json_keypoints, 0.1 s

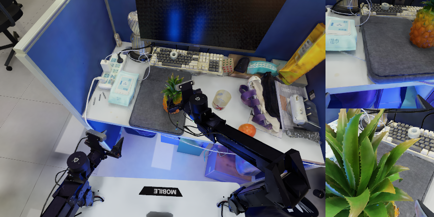R 420 -61 178, 83 41 -37, 44 -90 0, 87. L 239 214 113, 89 -40 -24, -37 -92 15, 88. Camera -14 -2 814, 49 1 -87, 3 -100 1
{"right": {"points": [320.7, -111.0, 222.1, 396.6, -13.3, 177.8, 444.3, -109.5, 177.3]}, "left": {"points": [132.5, 261.4, 141.6, 218.7, 164.3, 120.6, 258.7, 263.1, 104.7]}}

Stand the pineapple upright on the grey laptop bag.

{"right": {"points": [294.6, -123.4, 236.6, 370.1, -24.7, 193.2, 418.5, -121.0, 192.4]}}
